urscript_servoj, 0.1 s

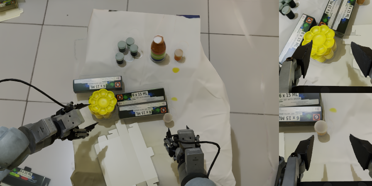R joints -52 54 -4 126 63 -43 53, 493 -120 41, 79 14 -59, 17 -99 0, 55. L joints 36 -25 3 -116 -35 35 24, 505 147 93, 56 -54 -63, -81 -51 -29, 59. Camera 125 -22 1113, 41 3 -91, 7 -100 0
servoj([-0.9113, 0.9423, -0.0661, 2.2032, 1.1054, -0.7431, 0.9174]) # right
rq_move(103) # right
servoj([0.6254, -0.4419, 0.0460, -2.0305, -0.6026, 0.6062, 0.4252]) # left
rq_move(93) # left

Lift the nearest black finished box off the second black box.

servoj([-0.8125, 0.9914, -0.1773, 2.1292, 1.1746, -0.7215, 1.0225]) # right
rq_move(106) # right
servoj([0.4859, -0.5309, 0.1519, -1.9717, -0.4809, 0.6678, 0.5411]) # left
rq_move(96) # left
